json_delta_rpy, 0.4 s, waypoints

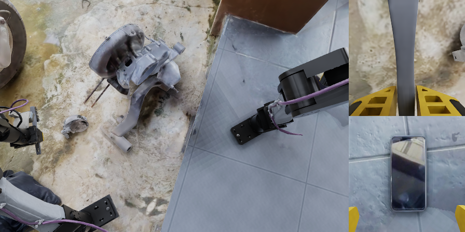R -21 -608 292, 26 -33 -91, -81 -59 -2, 92. L 374 424 92, 4 -1 -100, -26 -97 0, 15. Camera 1 2 976, 21 -11 -97, -48 -88 0

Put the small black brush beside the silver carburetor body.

{"right": {"position": {"x": 1.6, "y": -7.7, "z": -39.0}, "rotation": {"roll": 0.0, "pitch": 0.2, "yaw": 0.6}, "grip": 1.00}, "left": {"position": {"x": -0.1, "y": 0.0, "z": -19.4}, "rotation": {"roll": -0.5, "pitch": 0.1, "yaw": 0.0}, "grip": 0.00}}
